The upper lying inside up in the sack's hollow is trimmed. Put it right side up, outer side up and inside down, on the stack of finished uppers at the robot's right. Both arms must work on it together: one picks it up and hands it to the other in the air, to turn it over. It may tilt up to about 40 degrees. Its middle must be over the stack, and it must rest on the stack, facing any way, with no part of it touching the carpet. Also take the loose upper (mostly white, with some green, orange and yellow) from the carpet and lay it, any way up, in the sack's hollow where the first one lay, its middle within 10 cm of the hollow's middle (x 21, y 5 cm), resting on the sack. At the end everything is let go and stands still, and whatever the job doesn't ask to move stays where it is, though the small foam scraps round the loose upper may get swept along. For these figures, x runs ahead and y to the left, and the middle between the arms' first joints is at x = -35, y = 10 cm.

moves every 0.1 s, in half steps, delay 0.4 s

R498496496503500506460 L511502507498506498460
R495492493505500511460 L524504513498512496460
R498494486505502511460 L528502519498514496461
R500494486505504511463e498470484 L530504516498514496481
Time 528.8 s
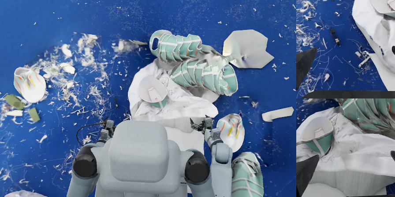C570 R581789326481559578598504521102e575738178 L445826330515560579598502479102e413747189

R496490480508504519475e496466480 L545506525497520494492
R493490473509502525487 L558510531493526493500
R496488470511504527500 L561508539493530493500e451540576
R497486474513504527500 L561506541495530493500e452538582
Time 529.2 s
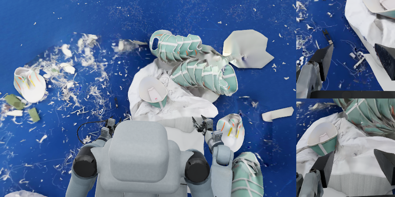C570 R580787325477554581597510521055e573737177 L449827332523561576596500472057e410750193

R495486474511504527500e488476487 L561508537495530493500
R495486472511504527500e498470486 L563508537495530493500
R490490471511502527500 L559510539495528493500
R490490471512502529500 L559510537493528493500
